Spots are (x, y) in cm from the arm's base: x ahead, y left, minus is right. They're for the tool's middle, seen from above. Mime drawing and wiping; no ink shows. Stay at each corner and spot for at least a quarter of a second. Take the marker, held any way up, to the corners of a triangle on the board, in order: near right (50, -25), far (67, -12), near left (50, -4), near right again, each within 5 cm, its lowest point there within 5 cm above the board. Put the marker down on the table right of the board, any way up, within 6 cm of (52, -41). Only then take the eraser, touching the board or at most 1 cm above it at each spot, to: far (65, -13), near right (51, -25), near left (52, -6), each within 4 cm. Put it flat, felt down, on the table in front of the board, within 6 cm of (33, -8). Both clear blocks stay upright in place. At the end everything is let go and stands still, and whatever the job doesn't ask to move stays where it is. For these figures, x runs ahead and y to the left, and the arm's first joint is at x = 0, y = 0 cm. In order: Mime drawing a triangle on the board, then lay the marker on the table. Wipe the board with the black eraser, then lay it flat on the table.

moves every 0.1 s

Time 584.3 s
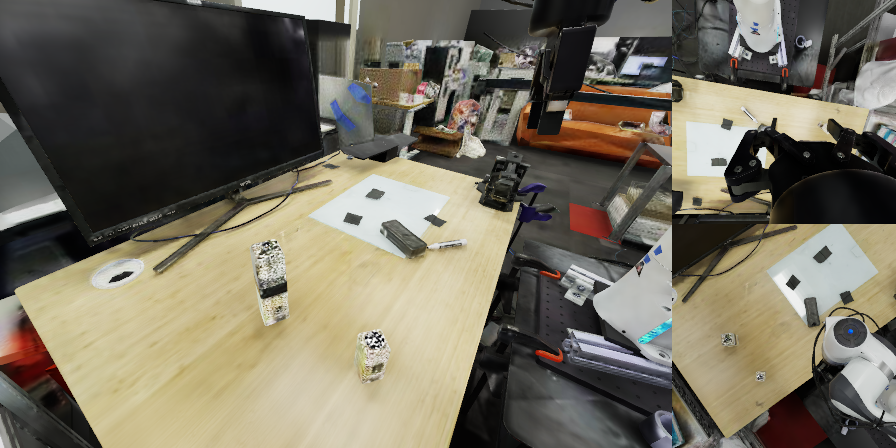C534 R570526344509598481456487411087e677446317

R500505503500499499461
R500510506500498499461
R499526516501494497463
R497539526501491495473
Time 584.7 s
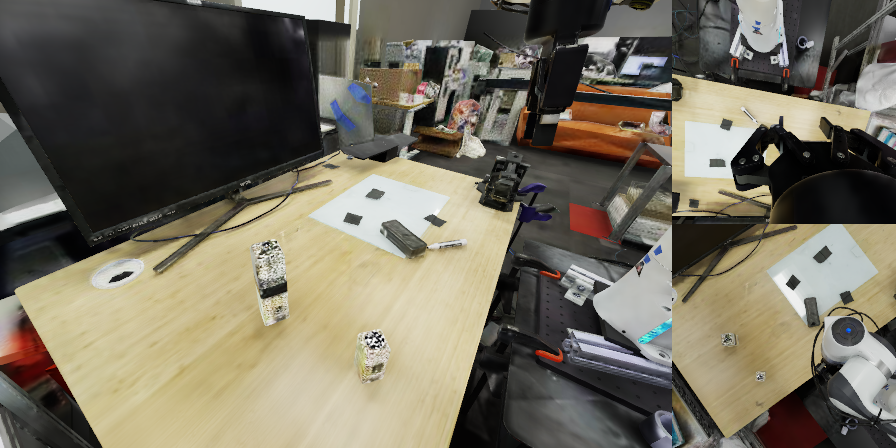C534 R571529345511598481458487410062e674445318

R496557538502485491481
R495569546502481487490
R494577550502476483500
R493580552502473481500
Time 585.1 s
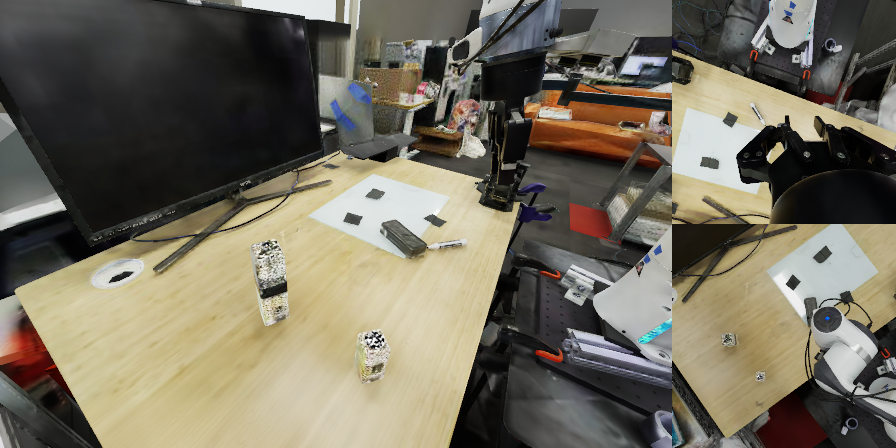C534 R571548357526596488475495403048e659441325

R491579552502471480500
R488577553502470480500
R485576553502472481500
R484576553502473482500
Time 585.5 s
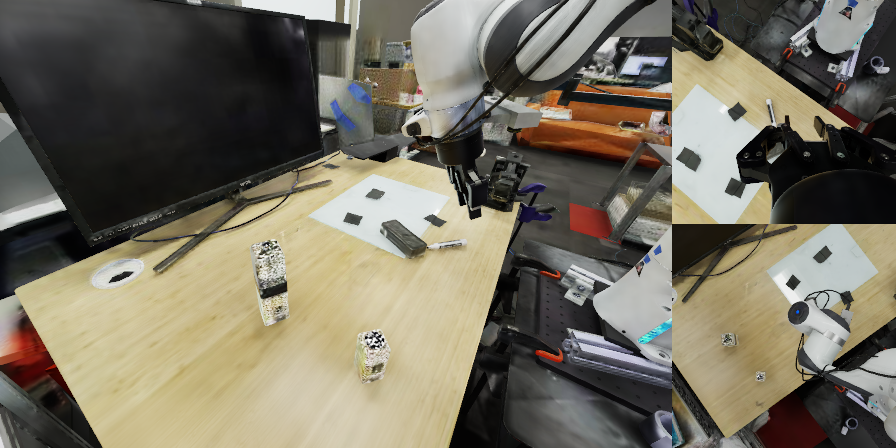C534 R571572371546589502504501400048e633441336

R484569548501478485500
R485562544501482488500
R486546535500488492500
R488531528500492496500
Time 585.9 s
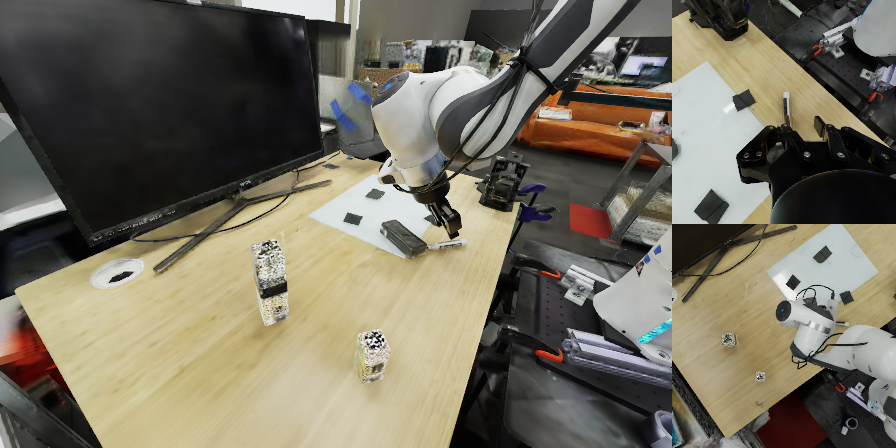C534 R570590381556582512521499402048e613448346

R489515520500495498500
R491504515501497500500
R492499511
R494497509
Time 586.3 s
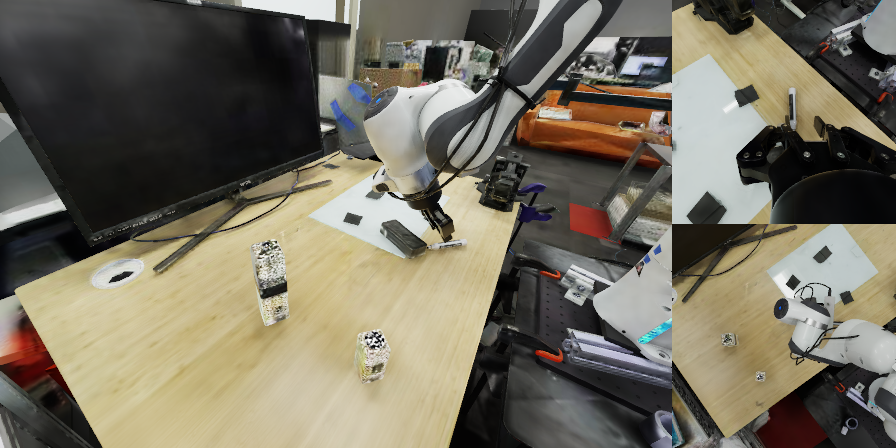C534 R568593383556582513523499403048e609451348

R495497508
R496497508
R496498507
R498499505
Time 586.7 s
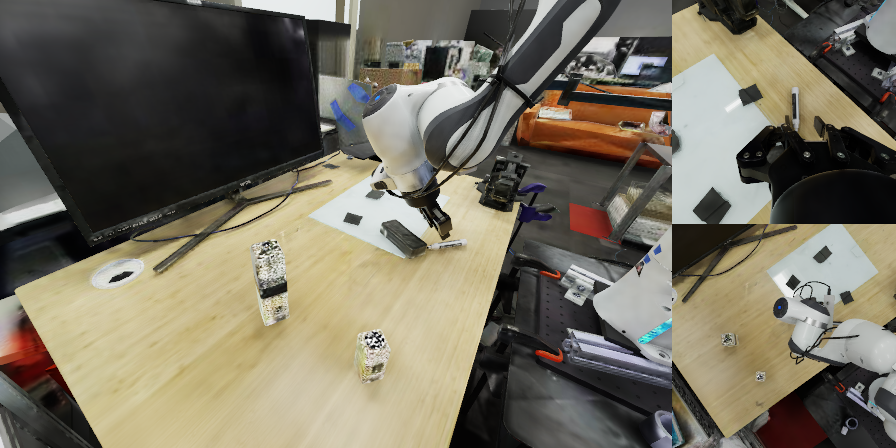C534 R567593385556582514524500403048e609451348

R499500503
hold
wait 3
R504506501
R509512503
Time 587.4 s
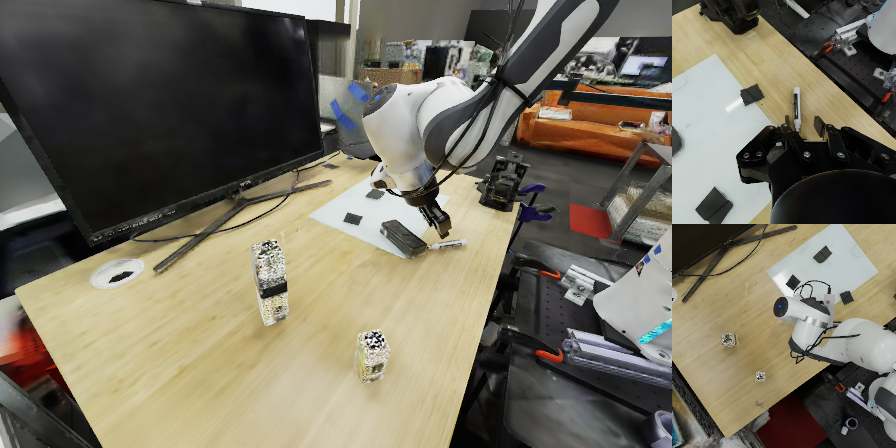C534 R567593385556582514525500403048e609451349

R516521506
R523528507500499500500
R522526505
R519520502
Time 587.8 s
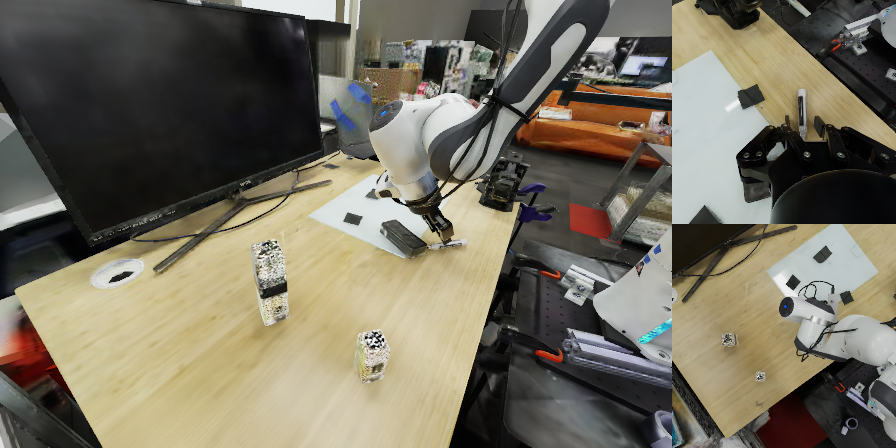C534 R572600388556582515526499403048e607453351

R514514500
R511510499
R510509499
R511510499
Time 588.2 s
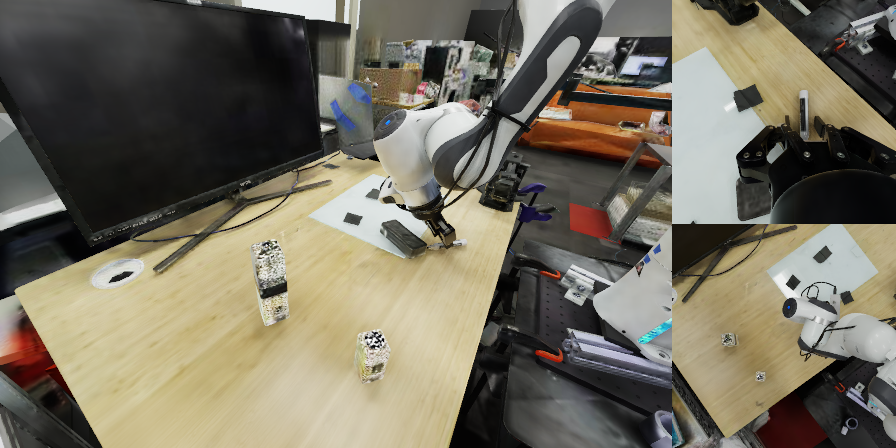C534 R574603389556582515527499404048e605454352

R511510499
R511510498
R509508498
R507505497
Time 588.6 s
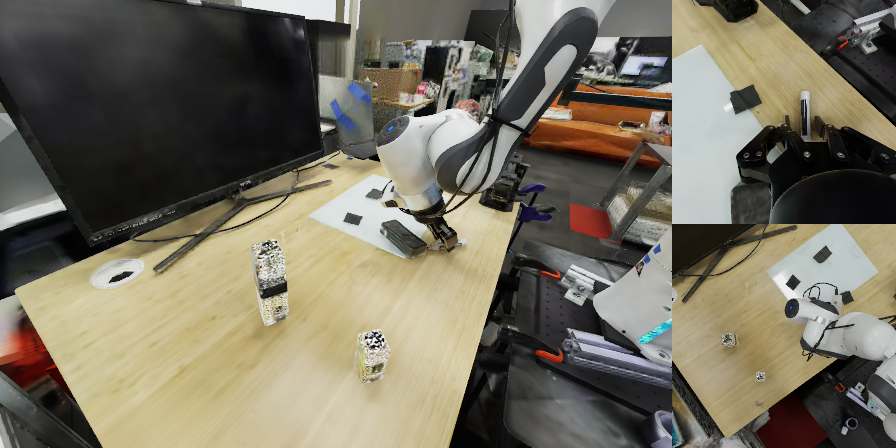C534 R576606389556582515527499404048e605455353

R505502497
R505501497
R504501497501502501460
R504501497501501501460
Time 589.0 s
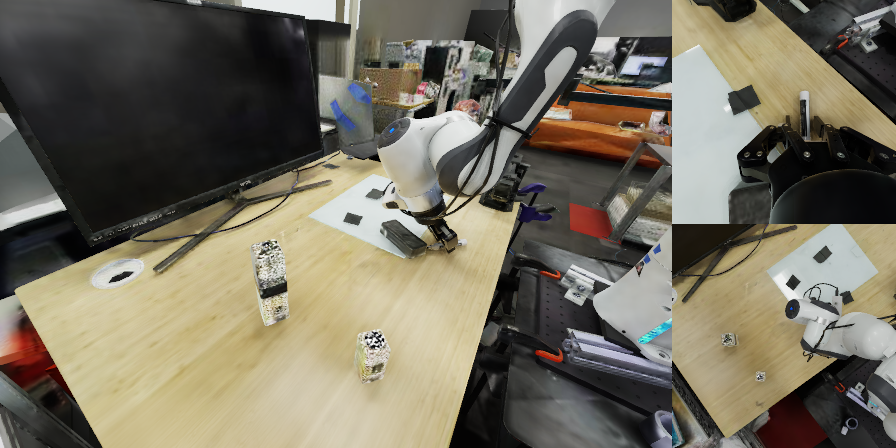C534 R576606389556582515526499404041e604455353

R503500498501501501460
R504500497500501500464
R503501498500500500473
R502501499500500500482
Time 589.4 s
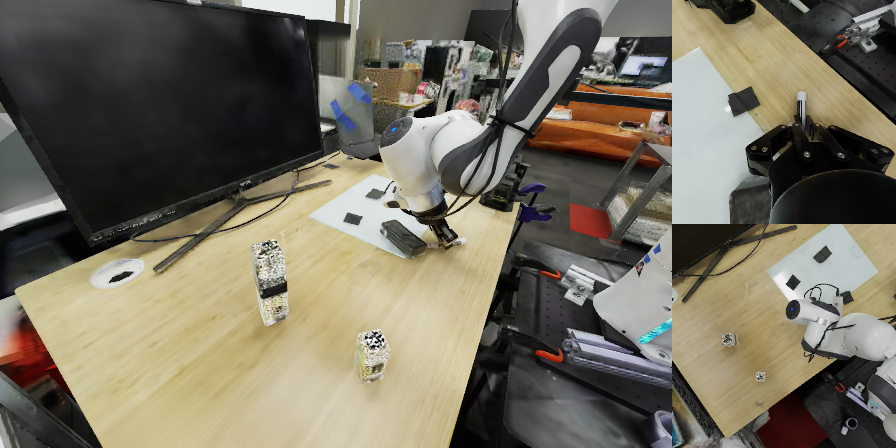C534 R576606389555582515526500403017e605454353

R502494499500500500483
R502488499500500500483
R502471503500500500483
R501455507
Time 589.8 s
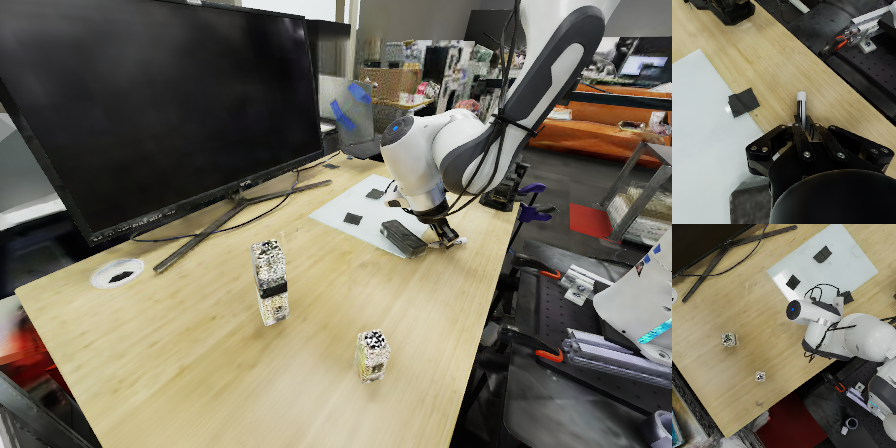C534 R577605389555582515526500403017e606454353

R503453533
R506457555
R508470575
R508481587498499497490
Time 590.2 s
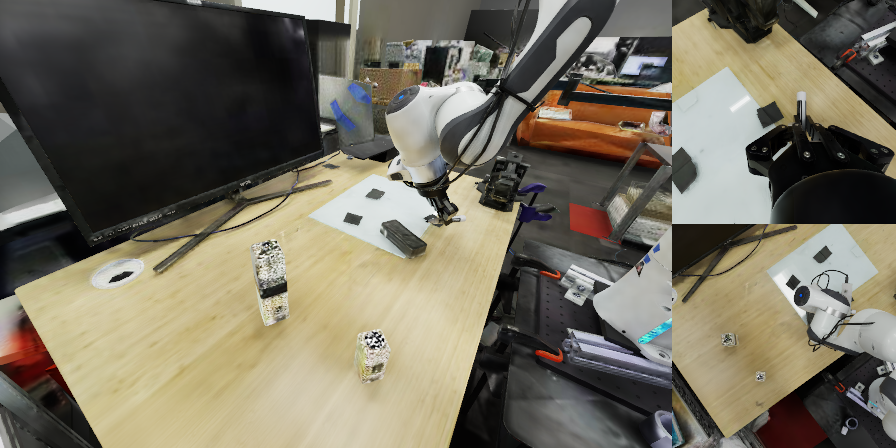C534 R578595404553583516525503403017e612450354

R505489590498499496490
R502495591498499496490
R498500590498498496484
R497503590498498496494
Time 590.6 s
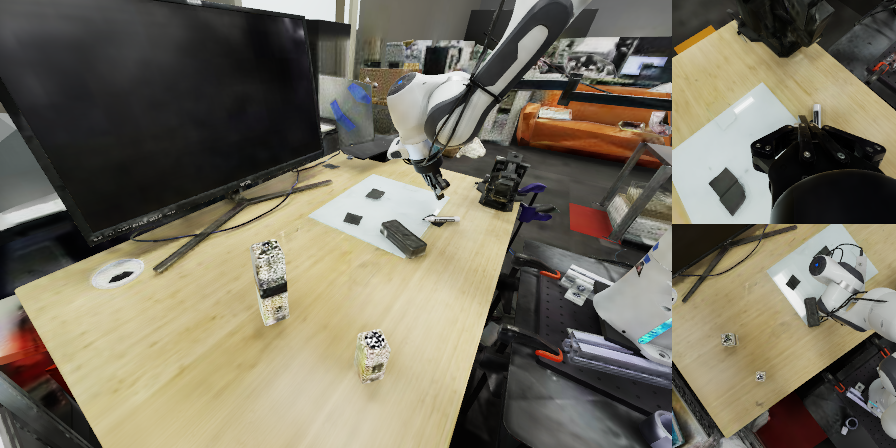C534 R581592431553584515524503403000e611454361

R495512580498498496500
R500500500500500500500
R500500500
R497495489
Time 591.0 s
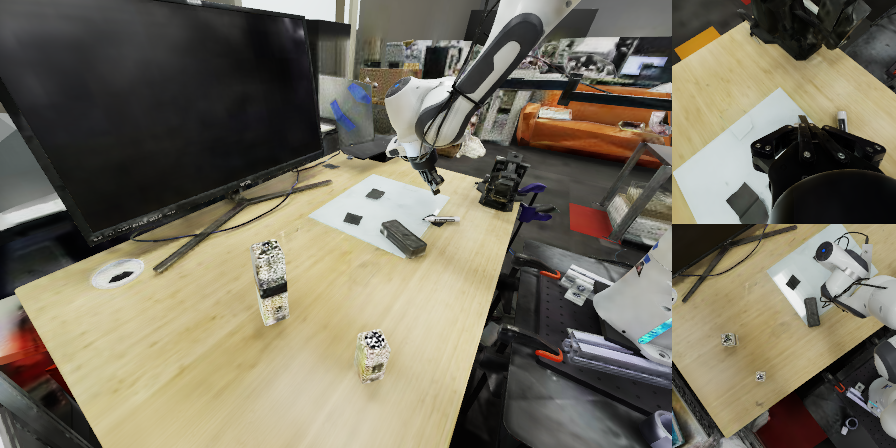C534 R583595440553583515523502403000e608458367

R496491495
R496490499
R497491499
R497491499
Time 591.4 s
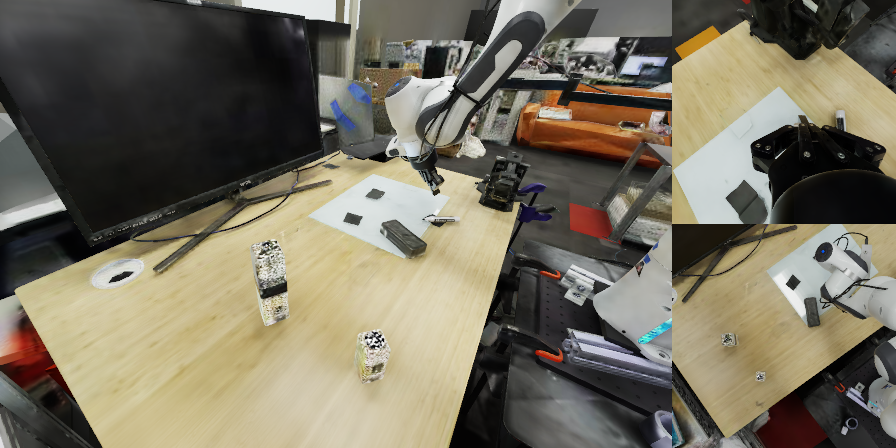C534 R583595440553584515524502403000e609458367

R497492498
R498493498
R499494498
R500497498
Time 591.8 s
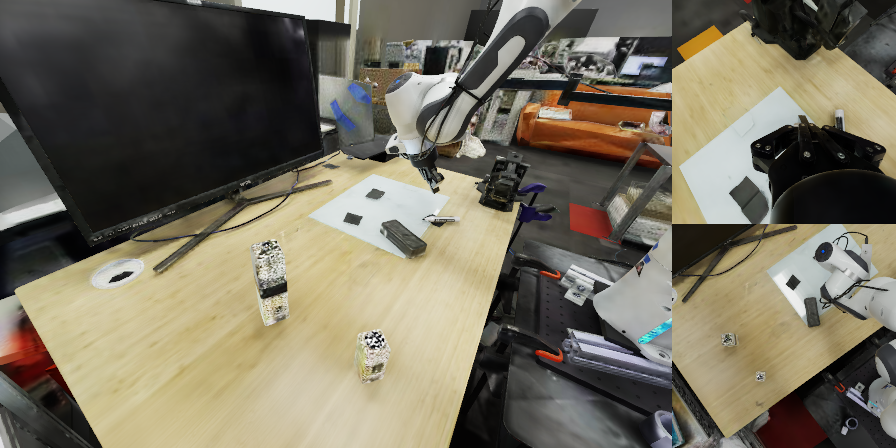C534 R582593440552584516524503403000e609457366

R501498498
hold
hold
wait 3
R502502501e498502502
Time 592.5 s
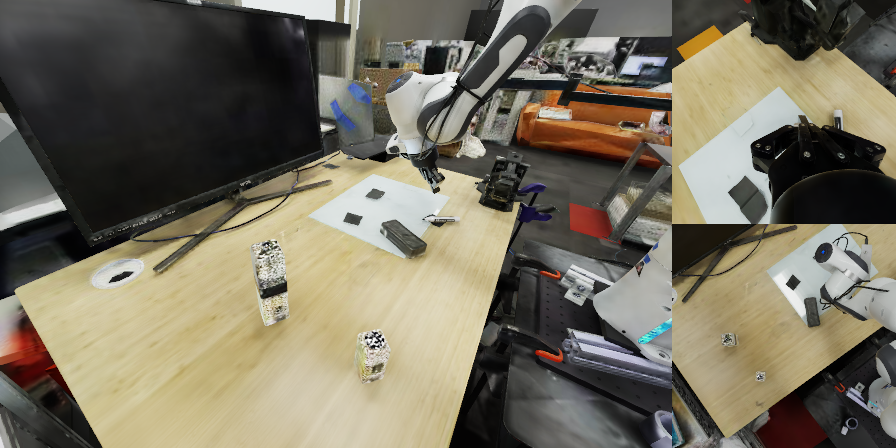C534 R582593439552584515524503403000e610457365

R503507502e496505505
R503510502499501499500e495506506
R503510503e495506506
R502509503
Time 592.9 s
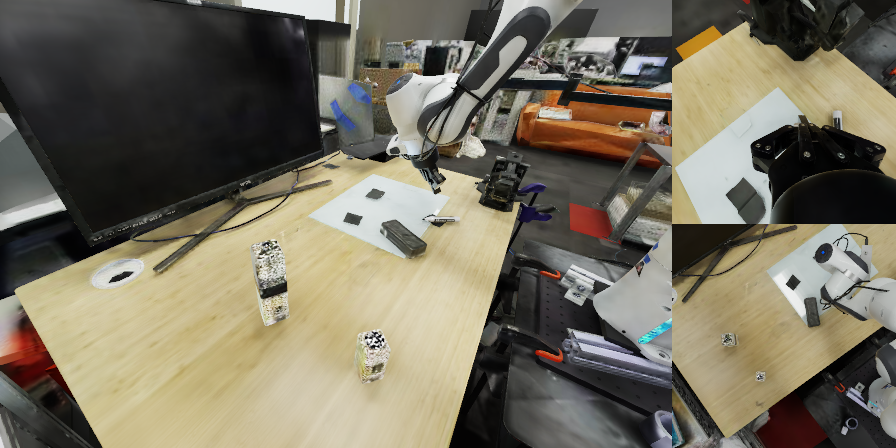C534 R583594439553584515524502403000e609457366

R501508504
R500507504
R500507504
R500507504
R499506504
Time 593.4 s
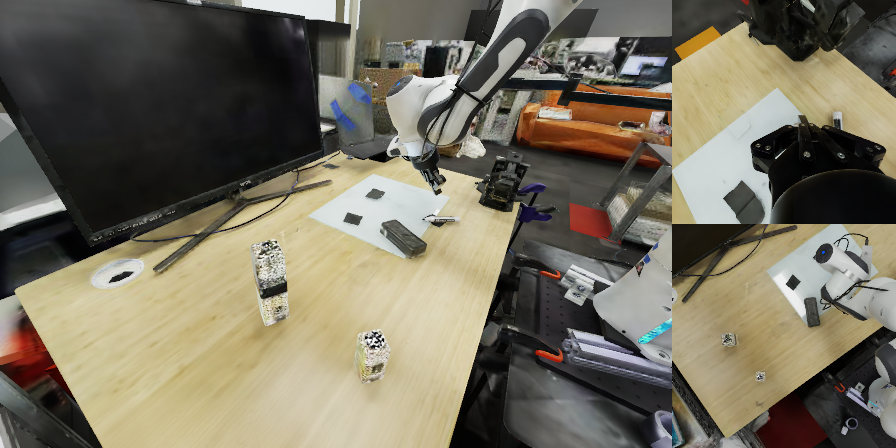C534 R584595439553583515524502403000e609457366

R498505504
R497503504
R496501504
R497501502
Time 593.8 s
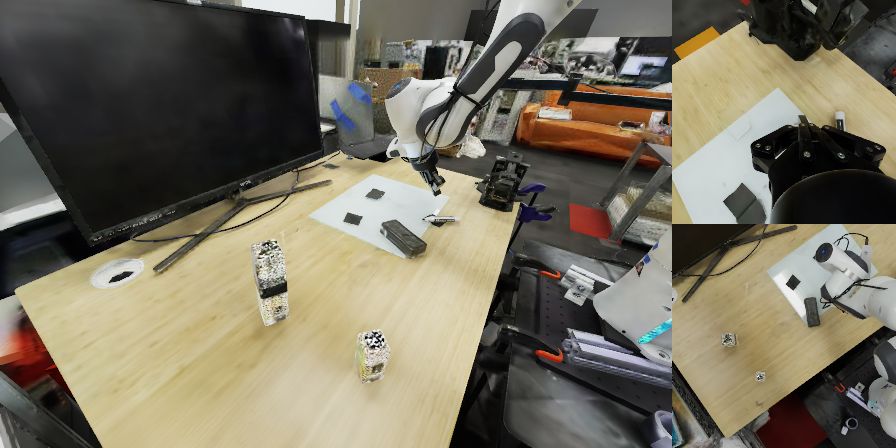C534 R583595440554583515523502403000e608458367

R497500501
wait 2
R500500498
R500500498
R500500498
R500500498
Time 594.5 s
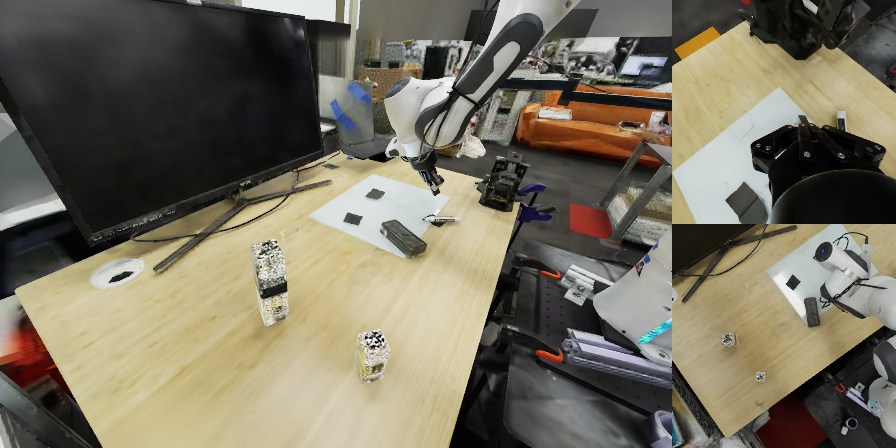C534 R583595440553583515523502403000e608458367

hold
hold
R498499493500500500540
R495498487500500500540
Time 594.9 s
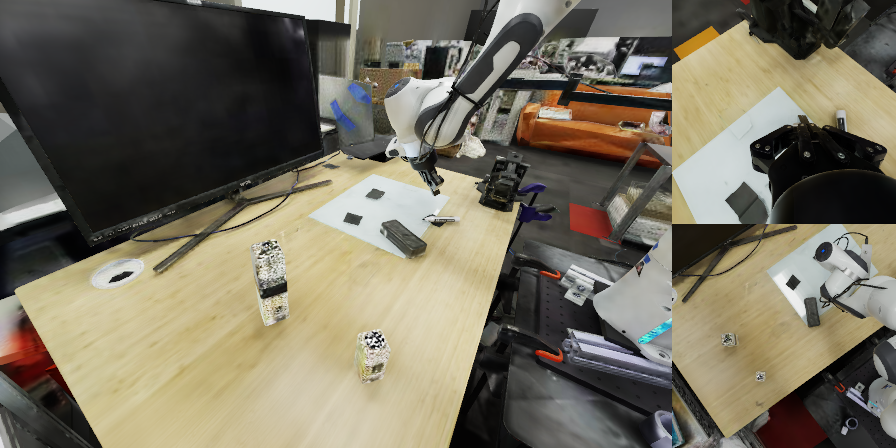C534 R583596440553584514523502403006e608458367

R488495469499502499540
R483492453499504498537
R480488440500506497528
R480483434500507496520
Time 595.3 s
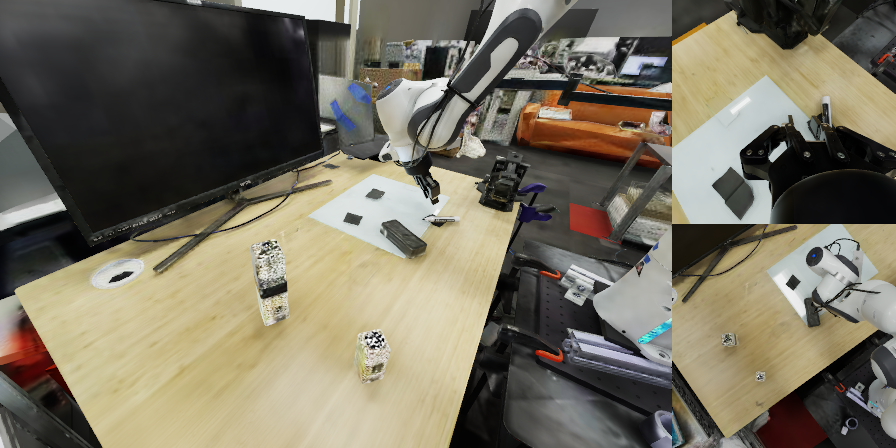C534 R576596429554584511520500402040e607458364

R487482445501506496511
R494483458501505497500
R503486476502503498500
R508489487502503498500
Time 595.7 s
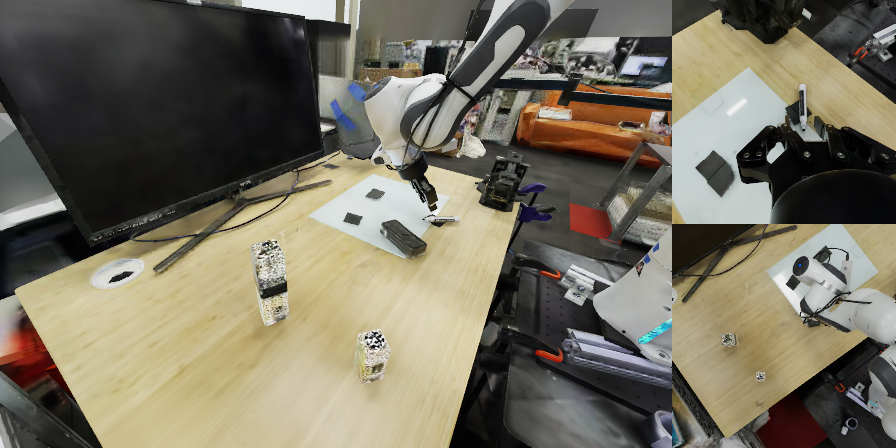C534 R571594418555583509518499402047e606457360

R510491493502503498500
R509492494501502498500
R509492494
R509492494
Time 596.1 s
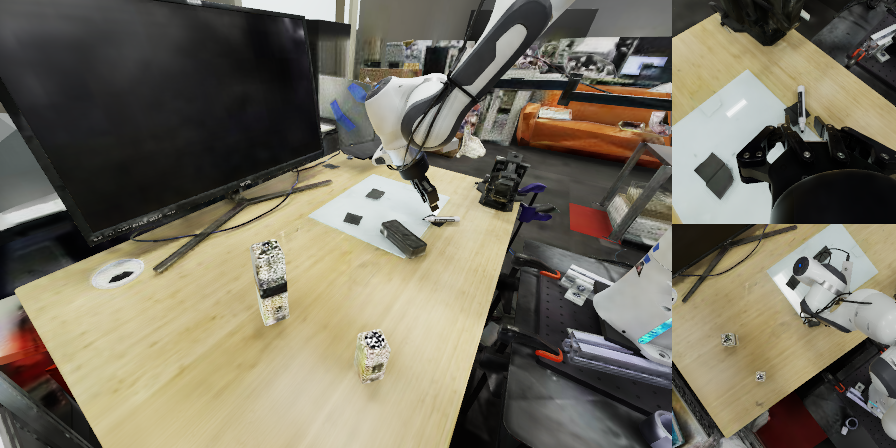C534 R572593417556582509517499401047e606456360

R507492495
R504494496
R502496497
R500498498
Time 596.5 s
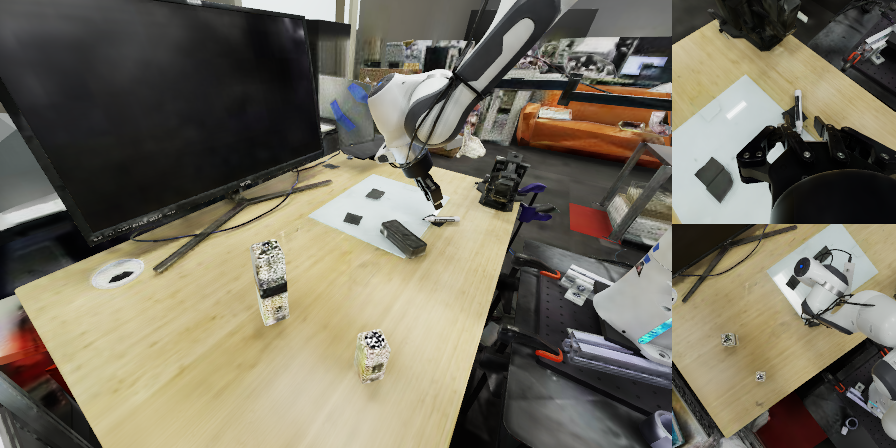C534 R574591416557582508515499401047e608455359

R499500499
hold
R499502501
R499502502
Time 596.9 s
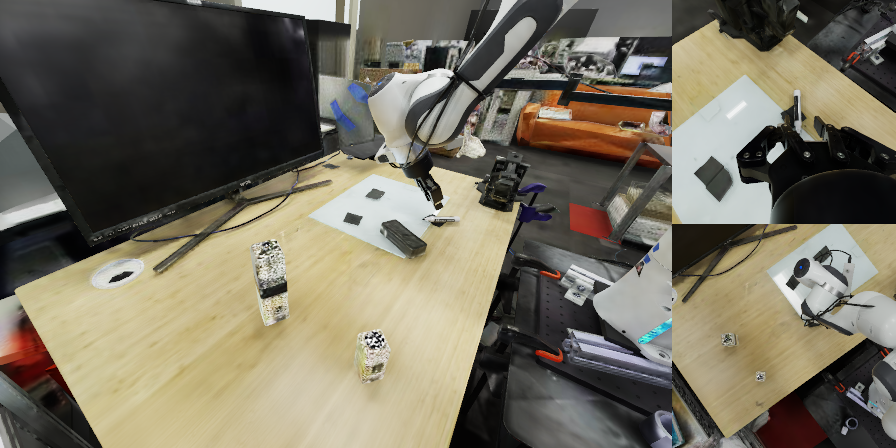C534 R574591416557582509516499401047e608455359

R500502502
R500502502
R500502502
R500502502
R500502502
R506504503
R511506503
R524515506
R534524508
R532527509
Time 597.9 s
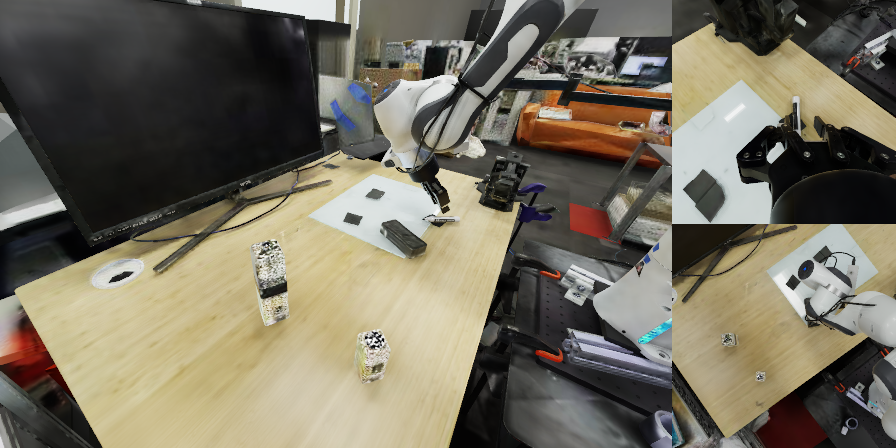C534 R580594416559581508515498401047e608455359

R525528508501498503500
R515523507501498503500
R508518506502498503500
R504514506502499503500
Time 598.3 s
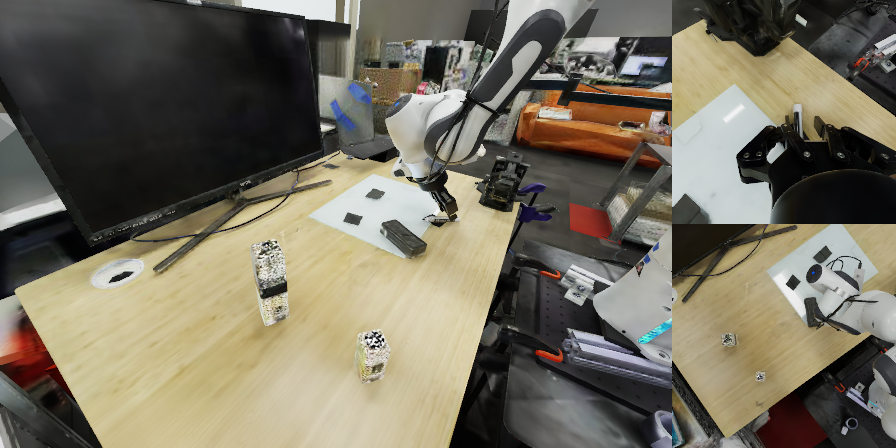C534 R586600417559581508515498401047e608456361

R503513506502499503500
R504513506501499503500
R505514507501499502500
R505514507
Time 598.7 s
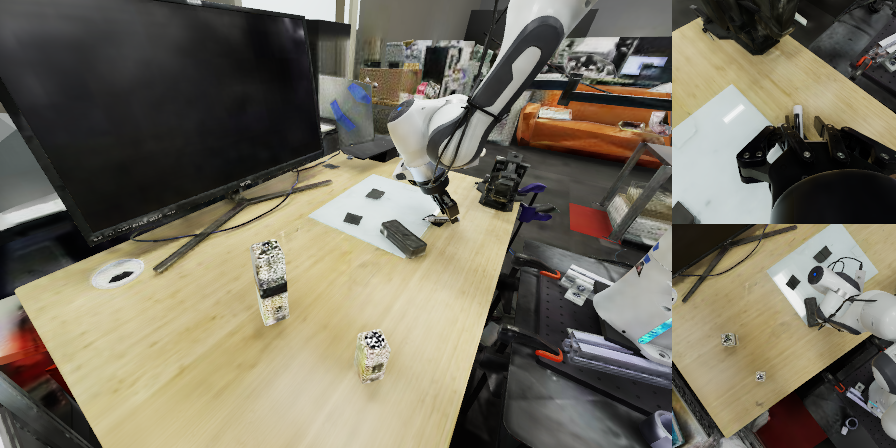C534 R588602417559581508515499401047e608456362

R504514507501499503500
R502512506501499503500
R501509506501499503500
R500507506501498503500
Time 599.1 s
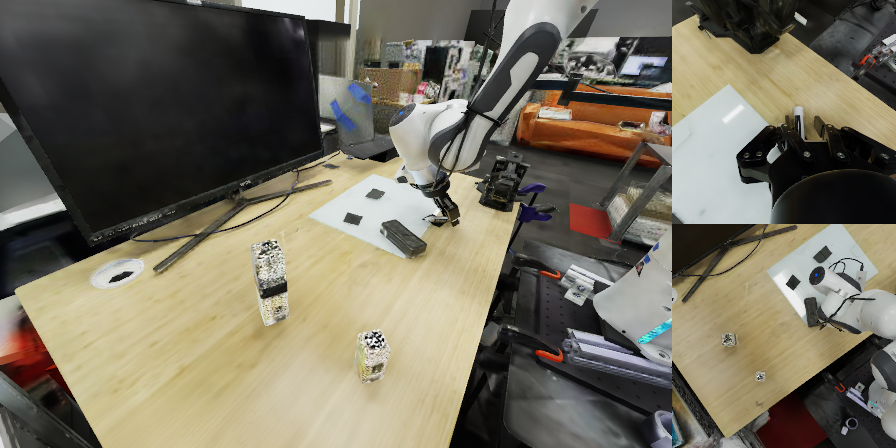C534 R589604417559581508515498401047e607457363

R499505506502498503500
R499505506501499503460
R499505505501499503460
R499504504501499502460
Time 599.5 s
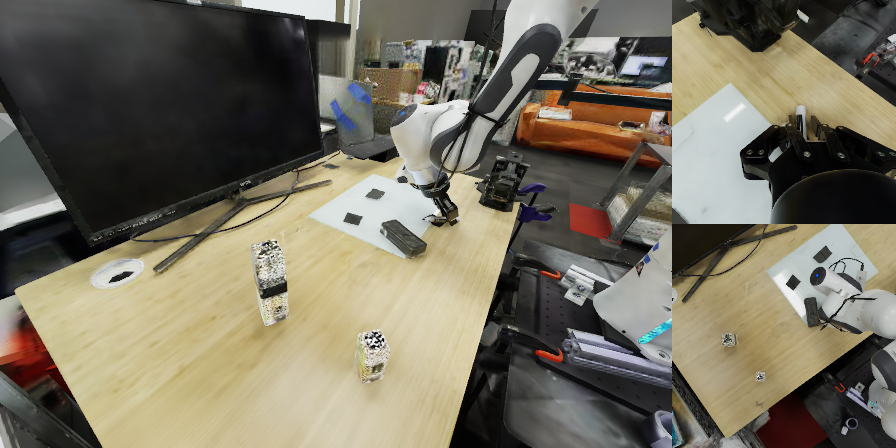C534 R589605418557582509516499401031e607457363

R500503503501499501464
R500502501500500500473
R499501500500500500482
R499494501500500500482
R499488502500500500482
R498479519500499500490
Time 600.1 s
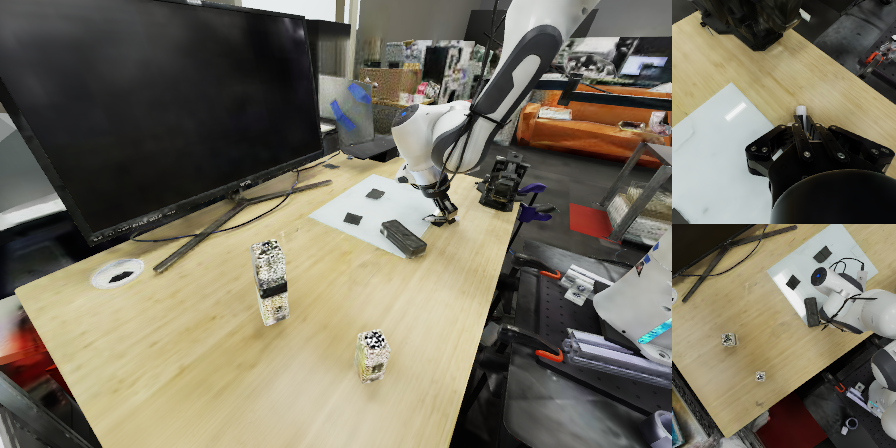C534 R589605419557582509516500401018e607457364

R496470535500498500490
R494473561500495500490
R493479579499493499490
R493488582498493497490
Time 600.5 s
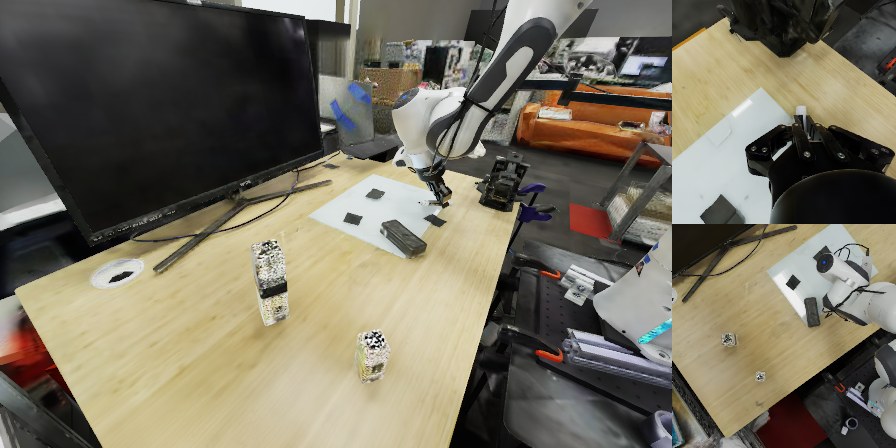C534 R587599435553584513520503402018e609458366

R493498579498493496490
R492504560498495495490
R492506543498496495490
R493503524498497495490
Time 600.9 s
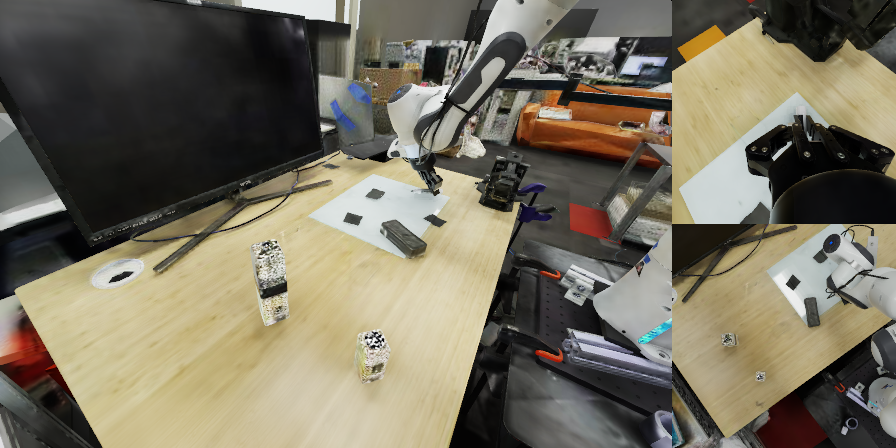C534 R586601453553584516525503403018e606463373

R494499512498498495490
R496495505498499496490
R497493503498499496490
R498493501497499496490
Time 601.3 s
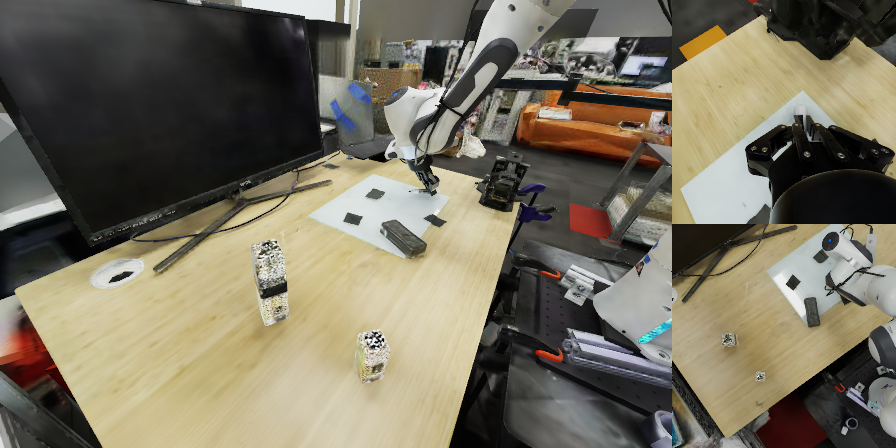C534 R585601455553583516525503403017e605466375

R498493501497499496490
R498495500498500497490
R497498498
R497501497
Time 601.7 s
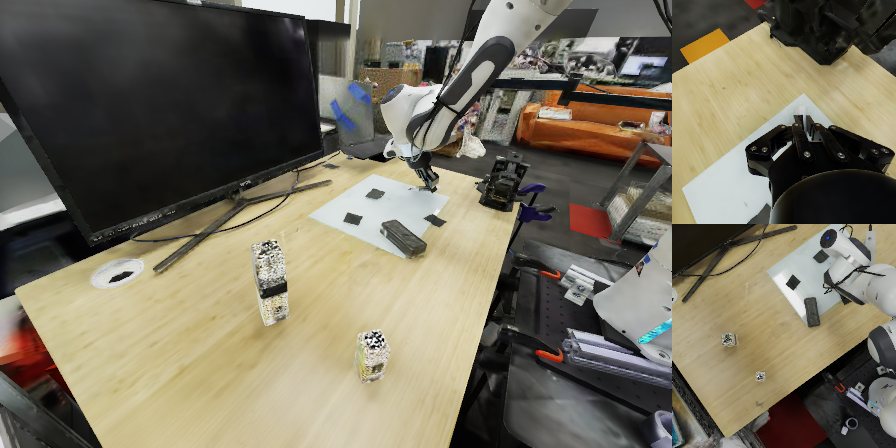C534 R585599455556581516526501404017e604466375

R498502497
R499502498
R500501498
hold
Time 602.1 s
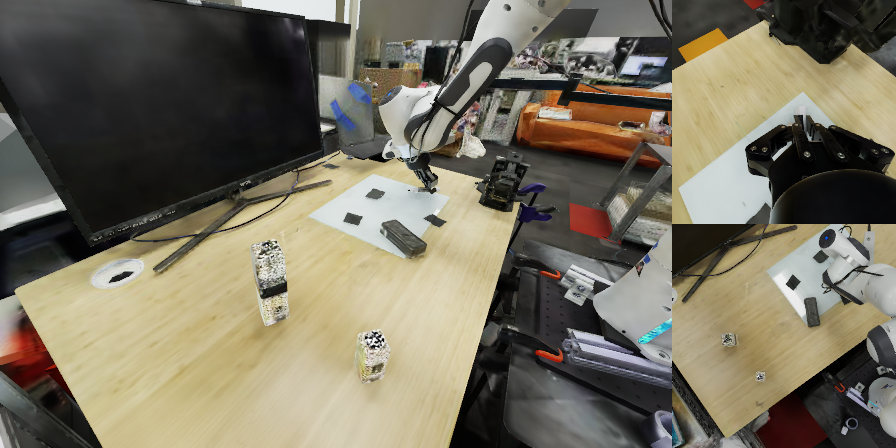C534 R584600455556581515526500403017e604467375

hold
hold
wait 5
R495499500
R489499500
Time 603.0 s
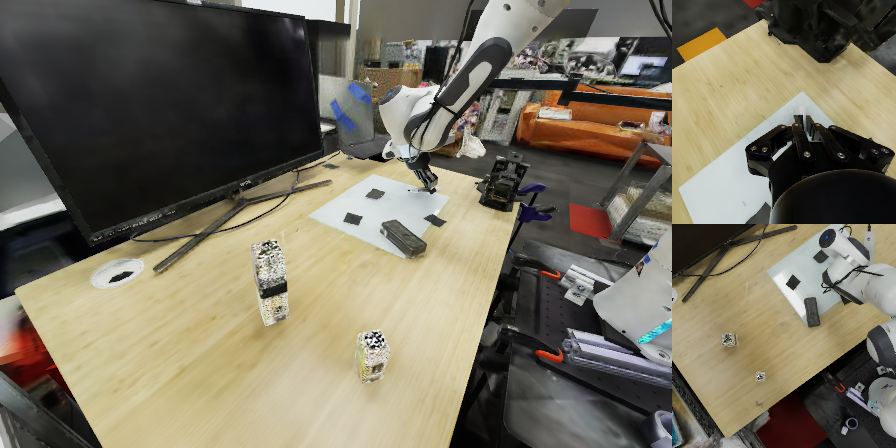C534 R584600455556582515525500403017e604467375

R470499498
R453500496
R432502495
R418504495
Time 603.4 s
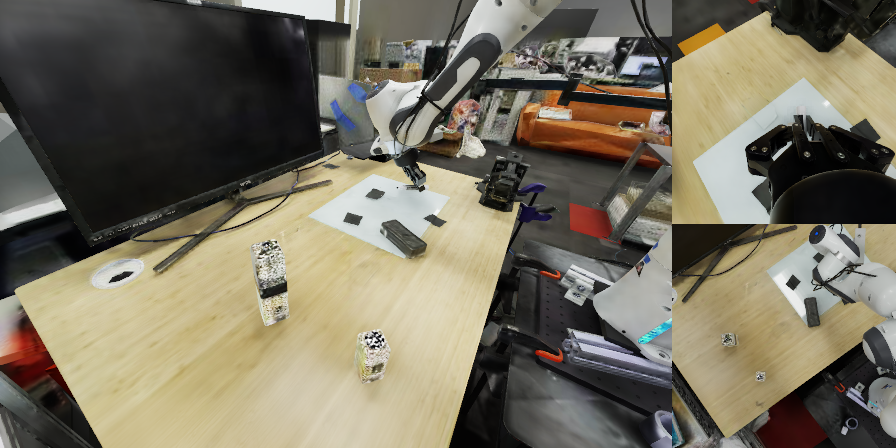C534 R571598453555583514526500403017e600470374

R410507497
R407509499
R415511501
R424512504
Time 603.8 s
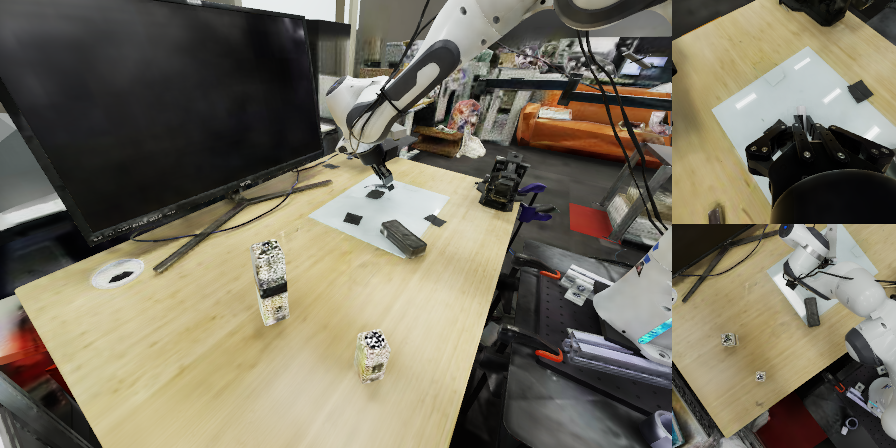C534 R545597449555582514527499404017e590481374

R443512506
R458511507
R475510508
R486508507
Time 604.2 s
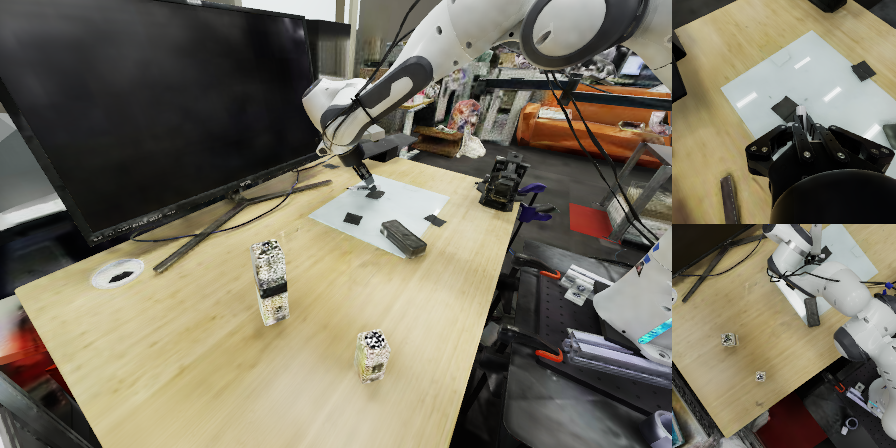C534 R534599450555582514527499404017e585492375

R493506506
R496504504
R497504503
R497503502
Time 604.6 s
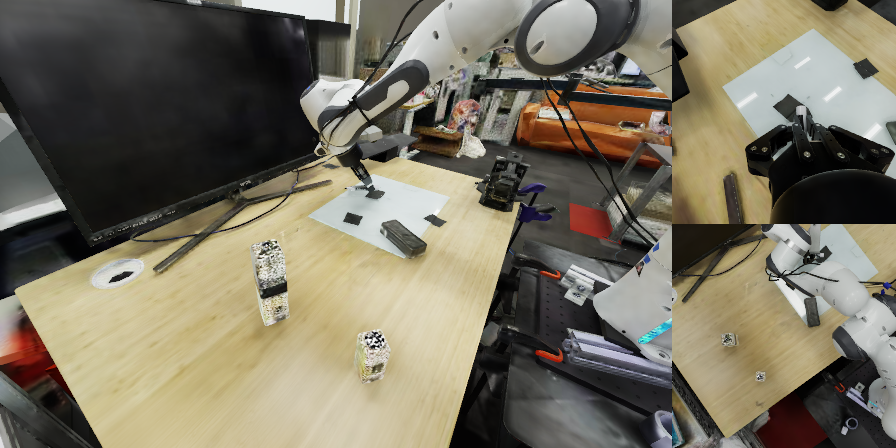C534 R533599450556582514526499403017e584494375

R500500498
R503495494
R512487481
R520479469
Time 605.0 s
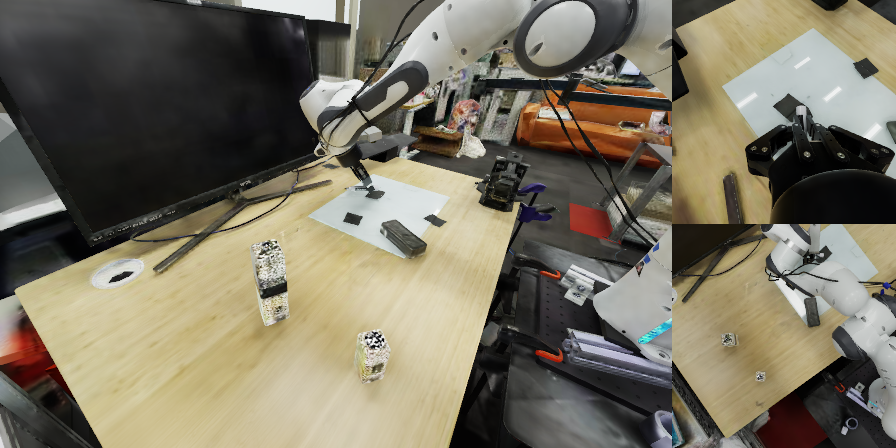C534 R533599450556582514526499403017e584493375

R533477448
R544478432
R552484421
R559489415502499502490
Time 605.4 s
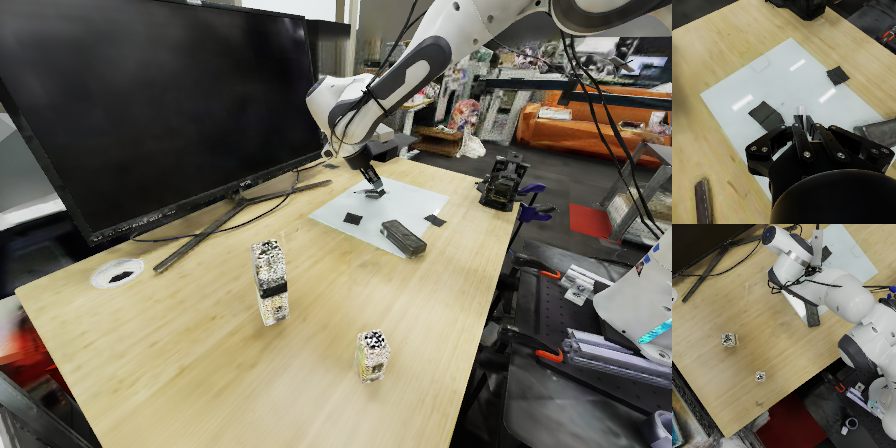C534 R541595434557581512524497403017e588479369

R559495422502498502490
R556499430503498503490
R546501448503498503490
R536501463503498503490
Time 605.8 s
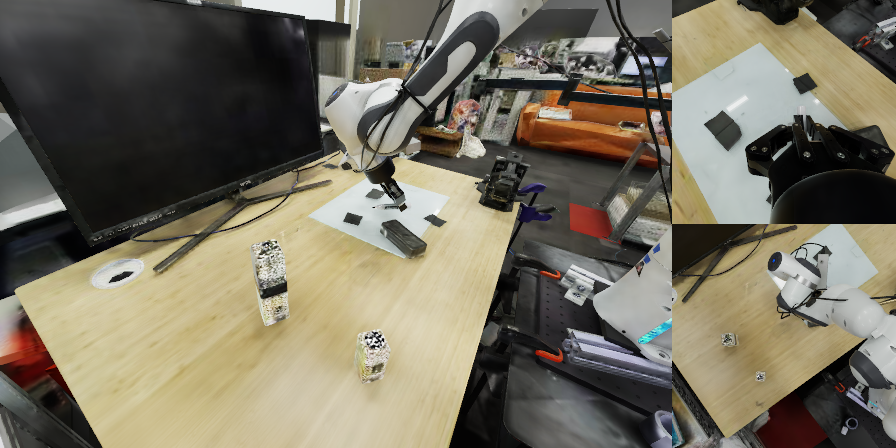C534 R552596416558581511524496403017e595466362

R525499479504498503490
R517498489504498503490
R512497494504498503490
R509497496504498503490
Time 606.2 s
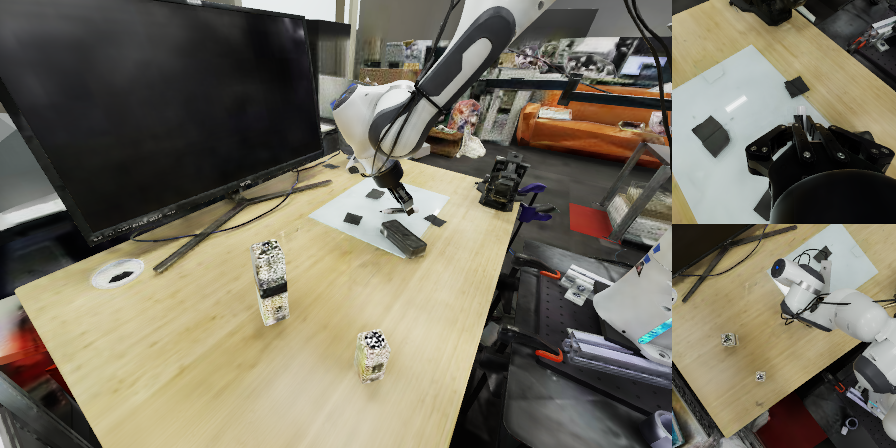C534 R556597413558581511524496403017e597463360

R509497497504498502490
R508497497504497502490
R513495500502498502490
R517495503
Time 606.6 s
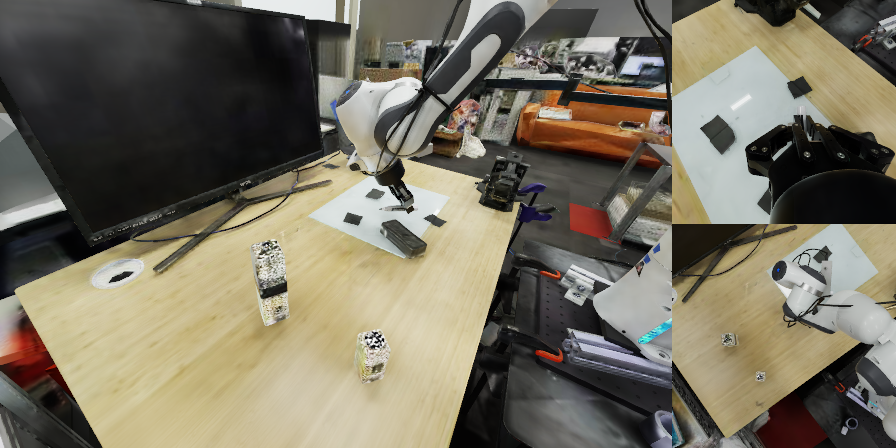C534 R555595414555582515525500403017e598462359

R527495518
R535495534
R546499553
R553502565
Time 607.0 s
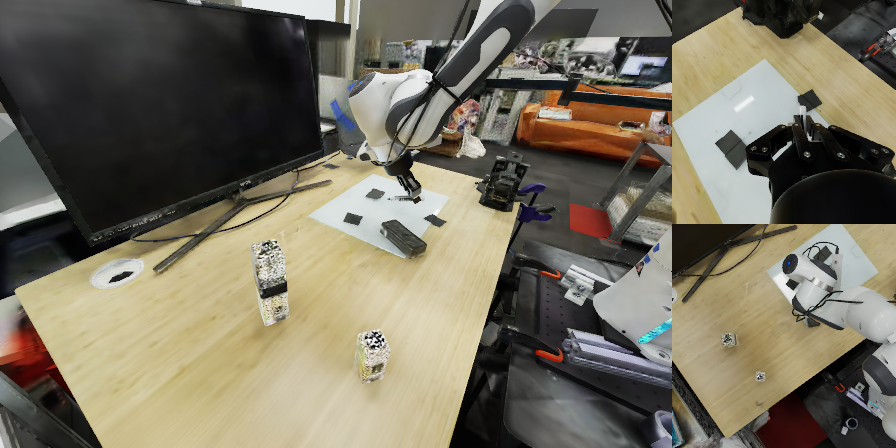C534 R563592425554582516525502403017e603459361

R556506570498499498490
R557509571497498498490
R548518562497498498490
R540528554497498498490
